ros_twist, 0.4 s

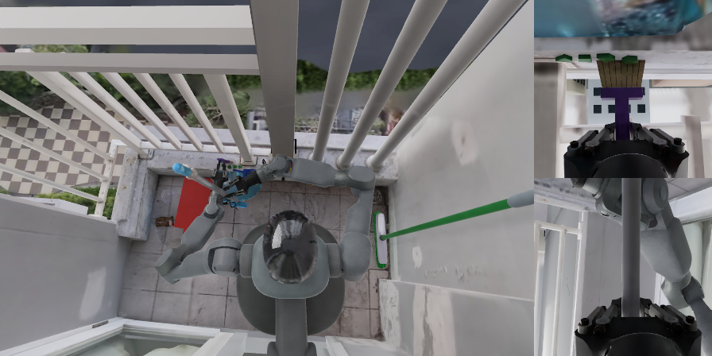R 270 309 504, -46 88 -10, -88 -47 -9, 23. L 509 373 271, 98 -3 -18, 3 100 -1, 20. Camera -11 6 1834, 26 7 -96, 4 -100 -7

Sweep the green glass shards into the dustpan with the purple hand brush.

right_twist: {linear: {x: 0.000, y: 0.000, z: 0.000}, angular: {x: 0.00, y: 0.00, z: 0.00}}
right_gripper: {position: 0.000}
left_twist: {linear: {x: -0.092, y: 0.005, z: 0.003}, angular: {x: 0.01, y: 0.05, z: -0.01}}
left_gripper: {position: 0.000}
